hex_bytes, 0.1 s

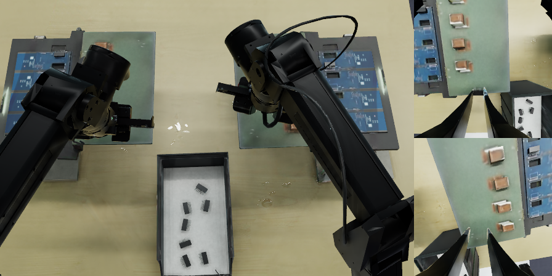R 99 788 405, 6 97 23, 96 1 -26, 29. L -175 787 372, 0 95 31, 100 2 -6, 19. Camera 958, 0 91 41, 100 1 0

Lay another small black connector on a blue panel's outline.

6B87697CF7CD7E6899A808FD6EE86280F7FB7C7ECB
